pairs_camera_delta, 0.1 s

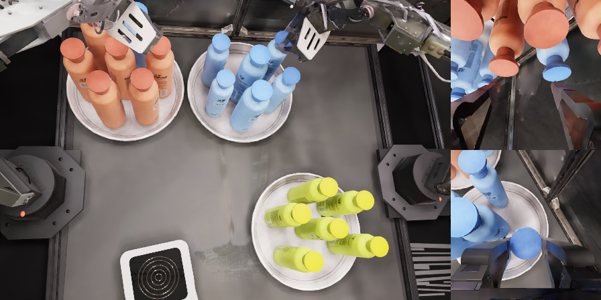R 129 -245 768, -58 -2 82, 44 -85 28, 38. L -156 -234 642, 23 -19 95, -72 -69 4, 65. Camera 846, 17 -24 -96

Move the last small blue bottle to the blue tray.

R: position x=+1 y=+4 z=+10 rotation rx=-0.6 ry=+0.8 rz=-0.5 grip=-38 | L: position x=+0 y=+0 z=+0 rotation rx=+0.0 ry=+0.0 rz=-0.1 grip=+1
